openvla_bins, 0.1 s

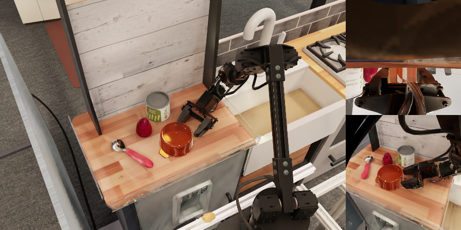R 43 28 847, -63 76 -17, 74 51 -43, 45. Camera 682, 0 -65 -76

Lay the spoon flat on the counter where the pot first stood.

128 128 127 128 128 128 235
